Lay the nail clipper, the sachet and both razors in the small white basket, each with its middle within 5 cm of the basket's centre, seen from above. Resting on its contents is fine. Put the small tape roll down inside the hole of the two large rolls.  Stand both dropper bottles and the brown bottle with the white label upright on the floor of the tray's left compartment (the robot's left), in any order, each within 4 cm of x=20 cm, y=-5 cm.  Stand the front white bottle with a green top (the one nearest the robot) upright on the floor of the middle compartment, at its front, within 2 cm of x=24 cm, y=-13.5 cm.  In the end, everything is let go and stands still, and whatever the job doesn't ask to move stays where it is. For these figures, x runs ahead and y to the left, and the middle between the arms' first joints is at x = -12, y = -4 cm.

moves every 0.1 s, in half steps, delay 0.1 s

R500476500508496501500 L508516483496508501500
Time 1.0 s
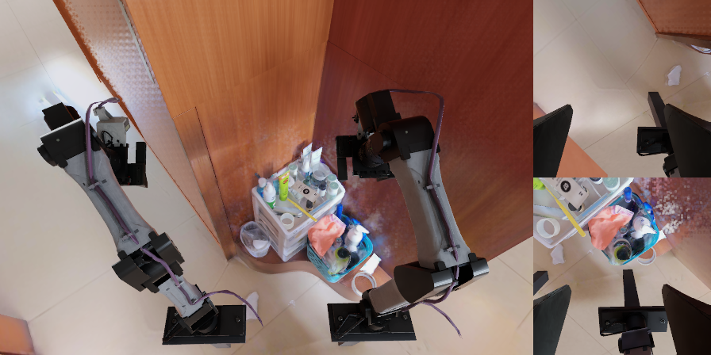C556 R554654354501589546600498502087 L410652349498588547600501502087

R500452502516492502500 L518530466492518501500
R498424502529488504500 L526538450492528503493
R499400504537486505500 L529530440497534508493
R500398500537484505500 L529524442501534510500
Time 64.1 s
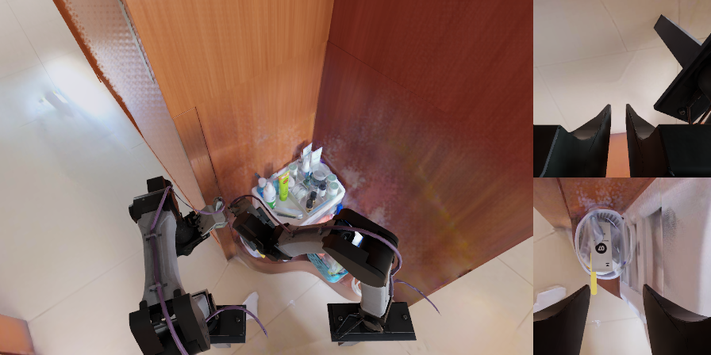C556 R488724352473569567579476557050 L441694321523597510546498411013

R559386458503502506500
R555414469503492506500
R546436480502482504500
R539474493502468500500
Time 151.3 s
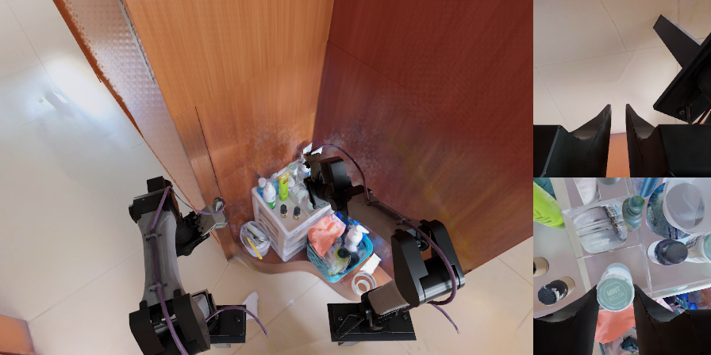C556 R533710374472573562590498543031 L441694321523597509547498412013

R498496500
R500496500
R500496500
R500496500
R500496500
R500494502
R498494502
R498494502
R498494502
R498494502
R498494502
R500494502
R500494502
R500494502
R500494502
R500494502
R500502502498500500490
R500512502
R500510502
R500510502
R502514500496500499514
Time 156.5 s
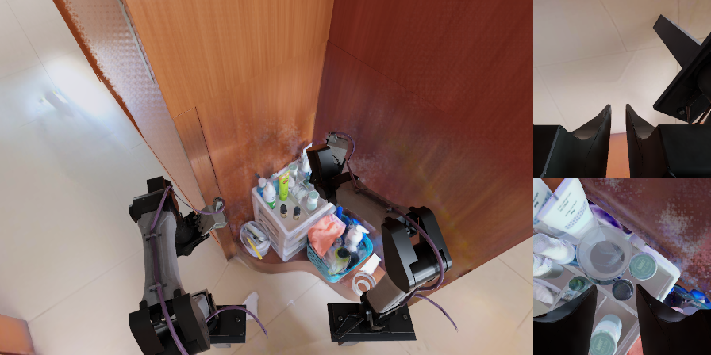C556 R543701388520561577595505471037 L441694321523597509547498412013

R507524495493502495500
R507522495495502495500
R507522495495502495500
R507522495495502495500
R507522495495502495500
R507522495493502495500
R507522495493502495500
R505522495493502495500
R507522495493502495500
R507522495496502497500
R507520495496502497500
R507522493493502495500
R507520495493502495500
R507520495496502497500
R505520495496502497500
R507520495493502495500
R507520495493502495500
R505520495496502497500
R505520495496502497500
R507520495493502495500
R507520495493502495500
R507520495496502497500
R505520495495502495500
R505534493491502495500
R505544495489502493500
R505550495487502494500
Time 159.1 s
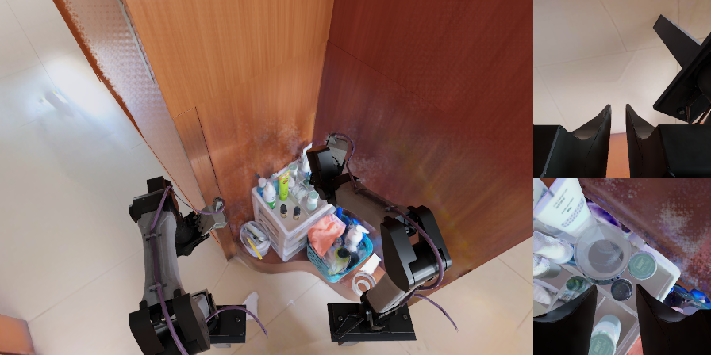C556 R543702388521561576595505470037 L441694321523597509547498412013

R503548496489502493500
R503540496491502493500
R503536496491500493500
R503536496491500493500
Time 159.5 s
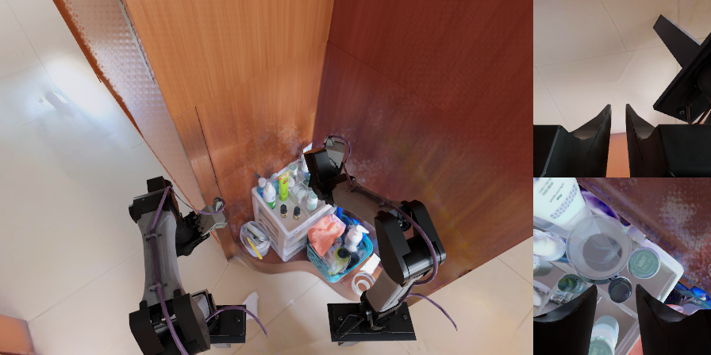C556 R543707388522564574595502470037 L441694321523597509547498412013

R503536496491502495500
R503532496493502495500
R503526496493500495500
R503522496495500495500
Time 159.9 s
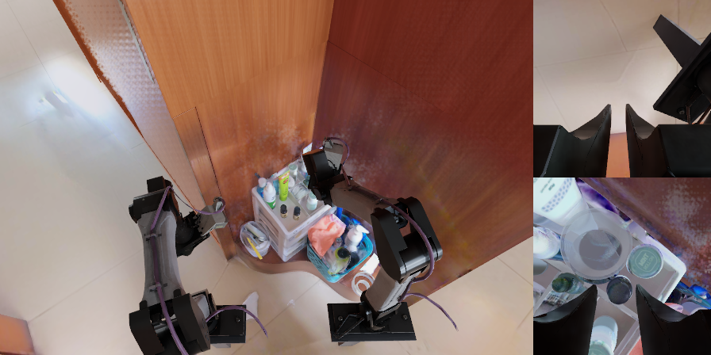C556 R543709388522565573595500470037 L441694321523597509547498412013

R505520495495502495500
R505520495495502495500
R505520495495502495500
R505520495495502495500
R505520495496500497500
R505518495
R505514495
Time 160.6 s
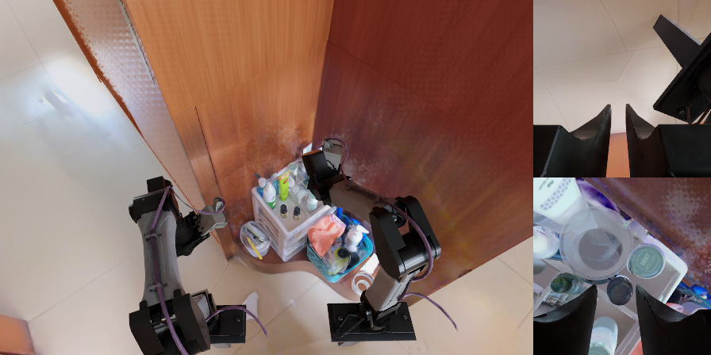C556 R542710388523565573595500470037 L441694321523597509547498412013

R505514493496500497500
R505514495
R505514495
R505514495
R505514495
R505514495
R505512495
R505510495
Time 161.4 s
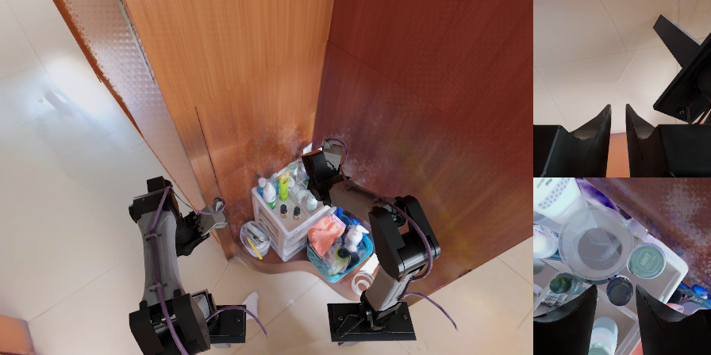C556 R542711388523565572595499470037 L441694321523597509547498412013

R504504498
R504502498
R504502499
R504502499
R504502498
R504502499
R504502499
R504502499
R504502499498500498463
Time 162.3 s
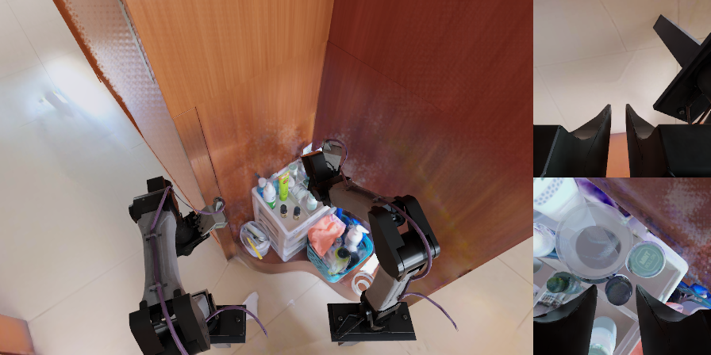C556 R543711387523566572595499470037 L441694321523597509547498412013

R504502499498500498463
R502502500498500498479
R502502498498500498479
R502502498498500498479
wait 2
R504502499
hold
R503484496502500500490
R503468494504500501490
R506438485508500503490
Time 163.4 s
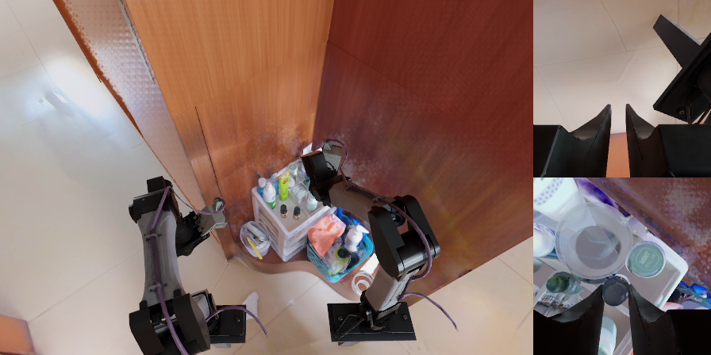C556 R543711387523566572595499470022 L441694321523597509547498412013

R506406481515500506490
R504368487523500509490
R505348491526498511490
R491350493521494509490
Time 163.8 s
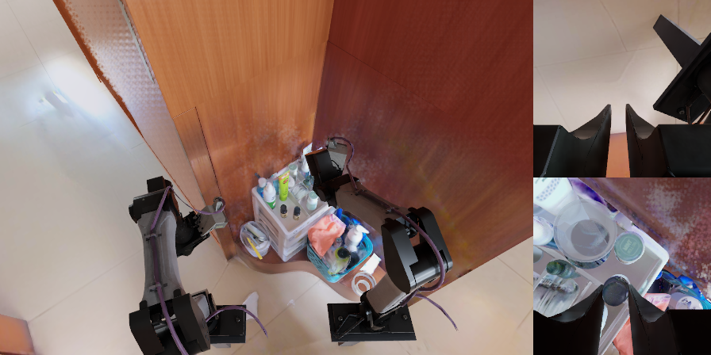C556 R545703382523566572595499470022 L441694321523597509547498412013

R476350499519492510490
R450382486515486508490
R432414472513480506490
R429438463511480507490
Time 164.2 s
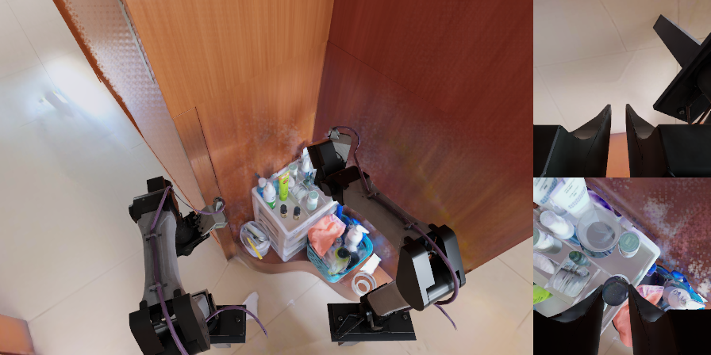C556 R541689378519565573597499475022 L441694321523597509547498412013

R431448460511484507490
R432450460511486507490
R430454456509486509490
R450454472511492511490
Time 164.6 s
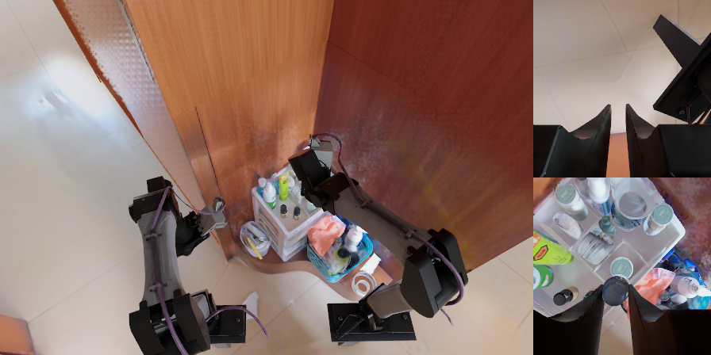C556 R530689370511567573599496488022 L441694321523597509547498412013

R450462474512494513490
R446474471511496511490
R437486462509494509490
R447512466507498509490
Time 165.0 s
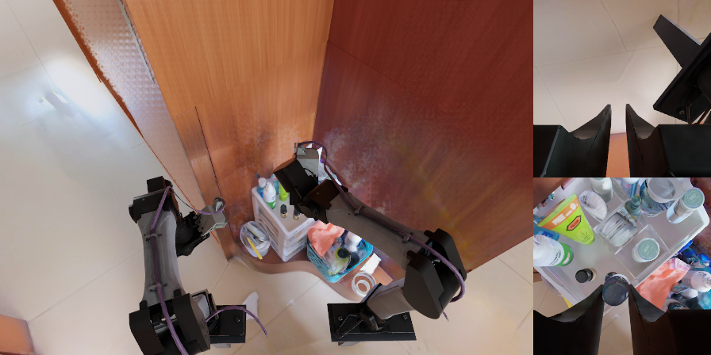C556 R520689364505567574600497496022 L441694321523597509547498412013

R461540475507504507490
R471554481504506503490
R482558488502506502490
R492548497502506504490
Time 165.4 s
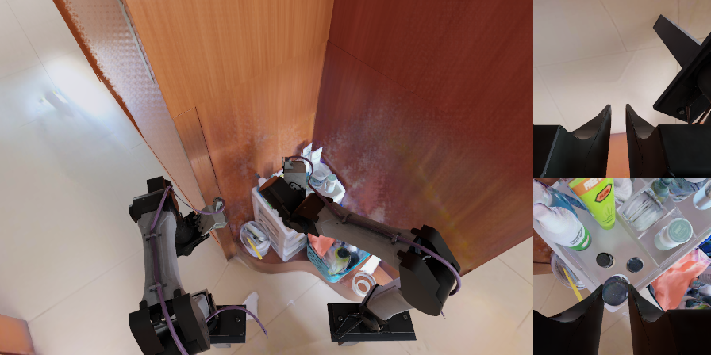C556 R513696359502566575600498498022 L441694321523597509547498412013

R498540500504506503490
R498534500502506504490
R498522498502504504490
R498516500504504503490
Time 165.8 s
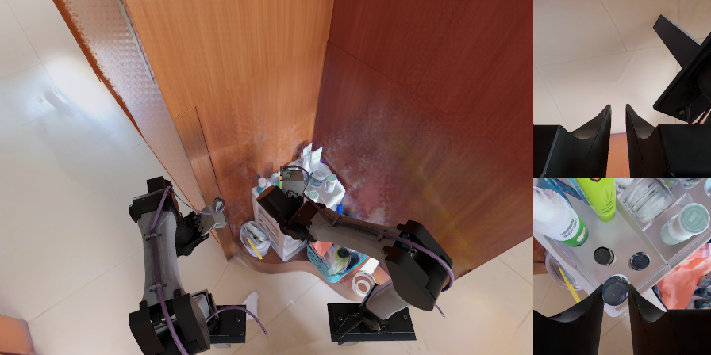C556 R513704358504566575600498497022 L441694321523597509547498412013

R496512501504502503490
R496512502
R498512502
R498512502
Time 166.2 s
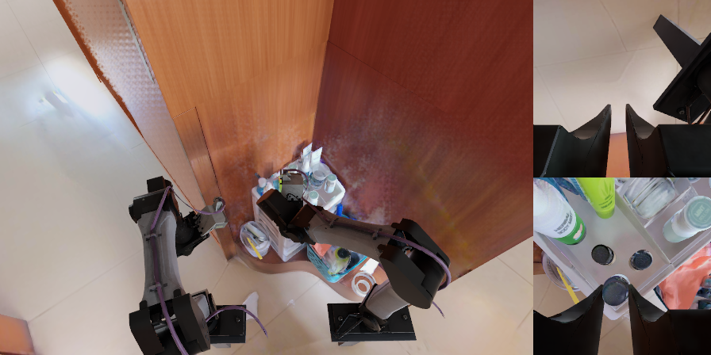C556 R512707358504566575600498497022 L441694321523597509547498412013

R498512500
R498508500
hold
R496496502
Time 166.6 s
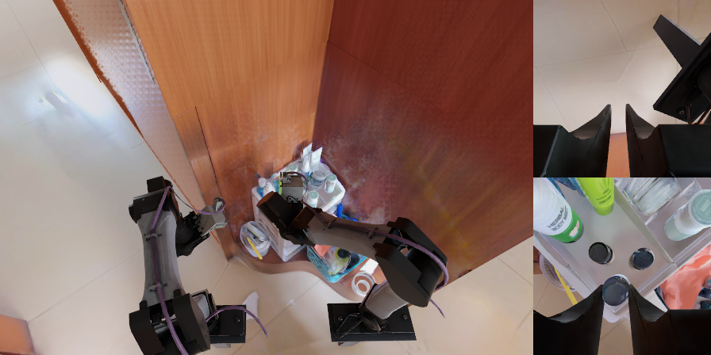C556 R513710358504566575600497497022 L441694321523597509547498412013

R496494502
R496494502
R496496502
R496494502
R496494502
R496494502
R496494502
R496494502
R498496502
hold
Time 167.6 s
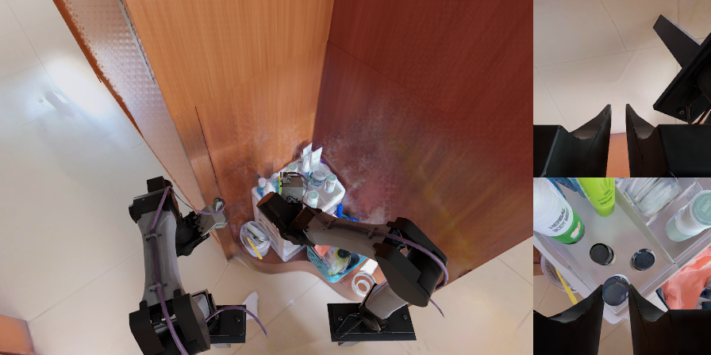C556 R512710358504566575600498496022 L441694321523597509547498412013

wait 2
R500496500
R498504500500502500490
R498512500498500498490
R498512500
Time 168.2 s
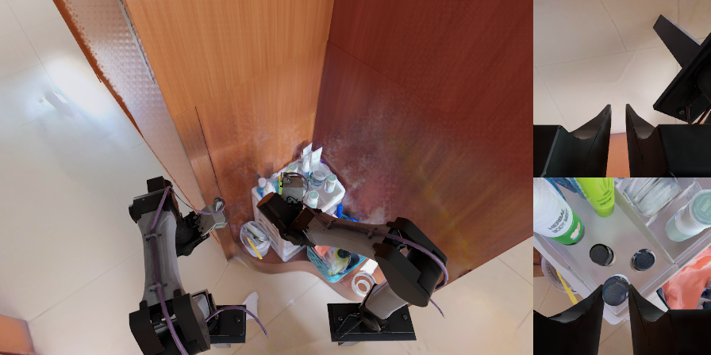C556 R512710358504565576600498496023 L441694321523597509547498412013

R498508500
R500502500500500500514
R498502500500500500511
R500502500498500500509
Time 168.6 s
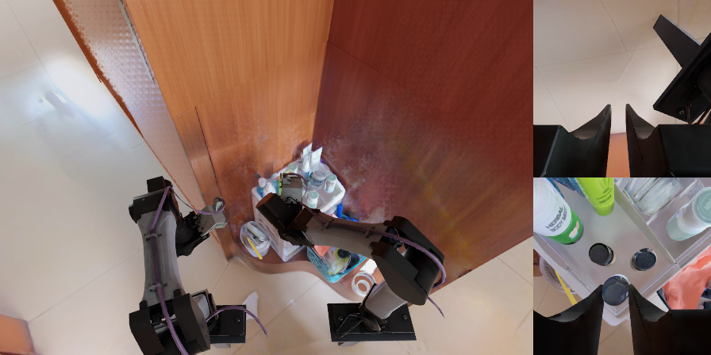C556 R512711358505566575600498496028 L441694321523597509547498412013

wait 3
R500486500502500504500
R500468500505500507500
R498440496510498513500
R495414495512496517500
R484404486510492515515
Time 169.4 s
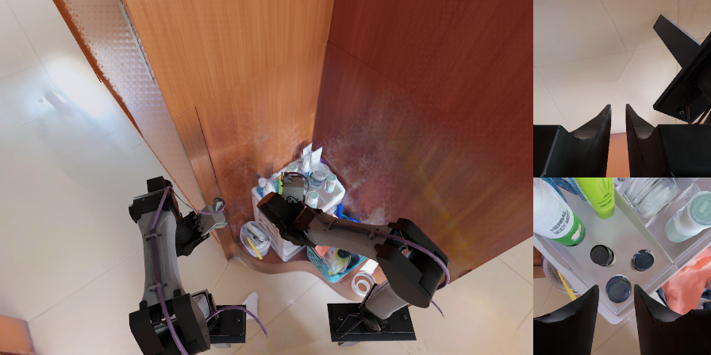C556 R513708358503564577600500495033 L441694321523597509547498412013

R471404481507488509515
R453402478502482504524
R445396477502478502516
R443398477502478502524
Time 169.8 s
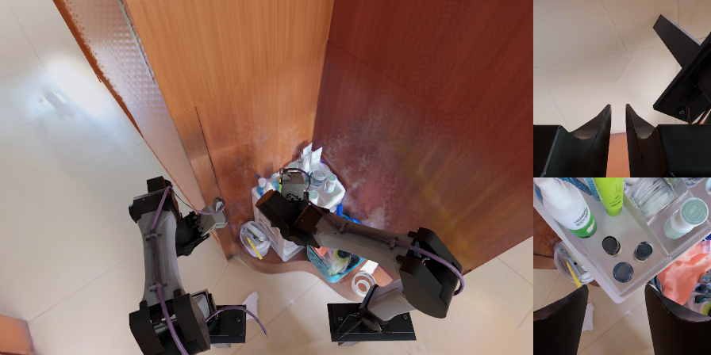C556 R510697353499565576600499501058 L441694321523597509547498412013

R442402475500476502516
R451418478498480500517
R455434481498482500509
R468460490498486500505
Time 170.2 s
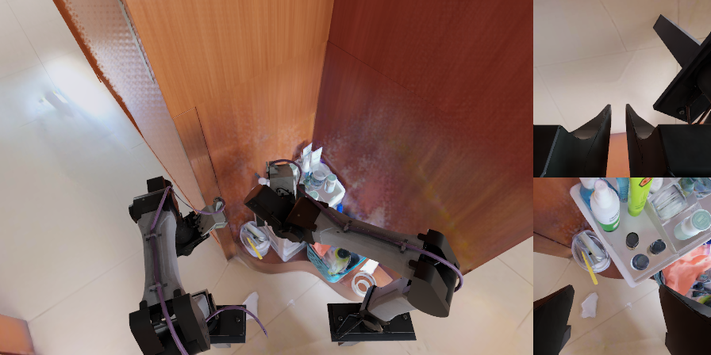C556 R503684349493565575599498511084 L441694321523597509547498412013

R479476495500490500500
R486482498500492500500
R488482500500494502500
R488480502500494502500
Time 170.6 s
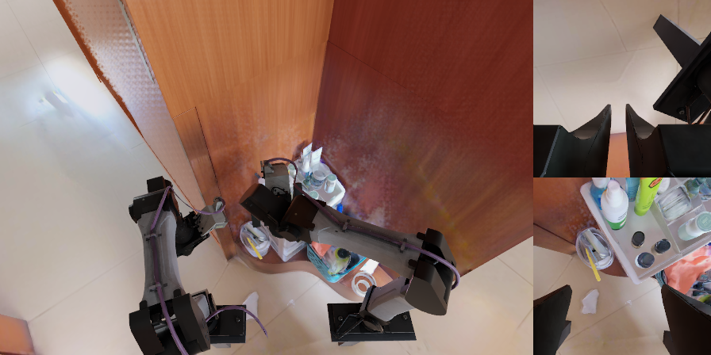C556 R502683348492566575599497513086 L441694321523597509547498412013

R488480502500494502500
R488480500500494502500
R488480500500494502500
R488482502500494502500
R488480502500494502500
R488480500500494502500
R488480502501494504500
R488480502501494504500
R488482502501494504500
R488480502
R488480502
R488480502
R488480502
R488480502
R490484501
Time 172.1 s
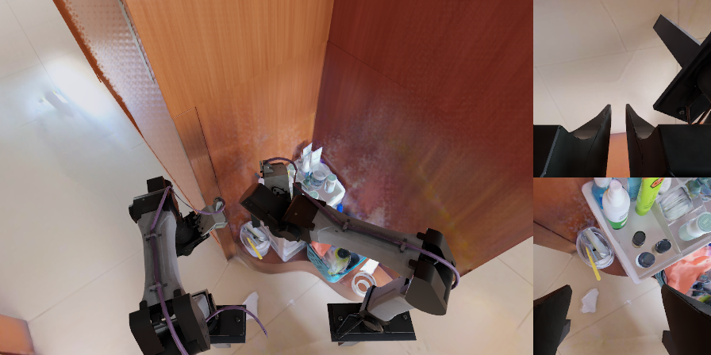C556 R501682348491566574599497515086 L441694321523597509547498412013

R494488501
R498494500
R498494500
R498494500
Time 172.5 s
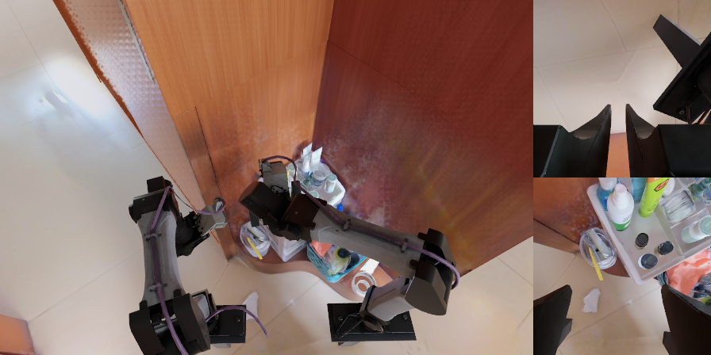C556 R500681348489566574599498516086 L441694321523597509547498412013

R498494500
R498494500
R498494500
R498494500
R500496500
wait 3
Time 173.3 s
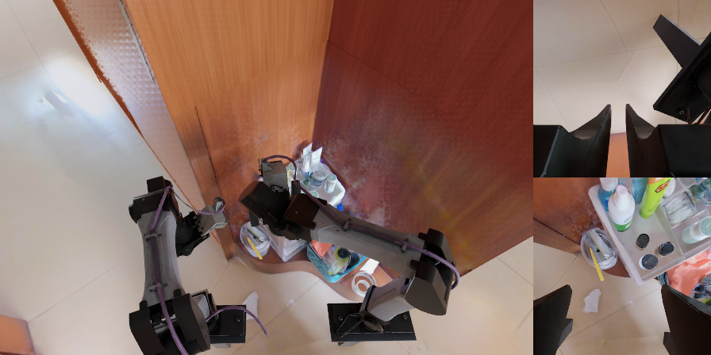C556 R500681348489566574599498516086 L441694321523597509547498412013

hold
hold
hold
hold
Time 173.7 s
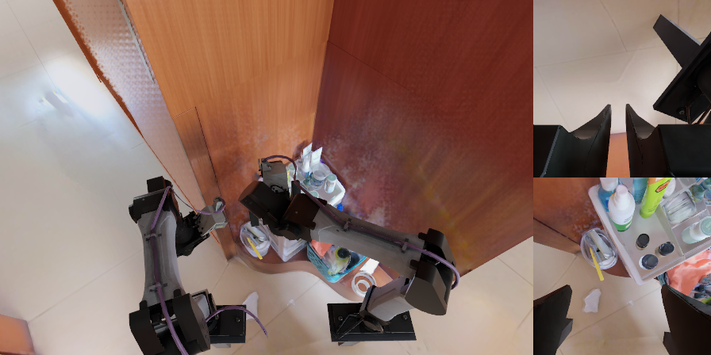C556 R500681348489566574599498516086 L441694321523597509547498412013

done
